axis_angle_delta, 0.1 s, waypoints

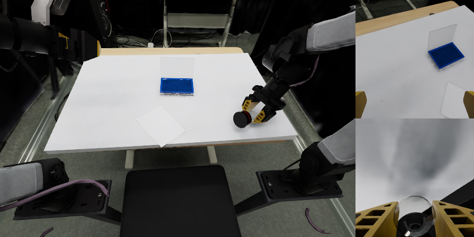R 208 -231 44, -22 38 -90, -89 -45 3, 32. L 307 254 233, 66 -51 -55, -52 -84 17, 94. Camera -100 48 462, 59 -7 -80, -7 -100 3

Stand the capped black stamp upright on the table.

right position: 1.2 0.5 4.3; rotation: -0.34 -0.88 0.33 8.3; gripper: 0.0
left position: 0.0 -0.1 0.0; rotation: -0.79 0.60 -0.14 0.2
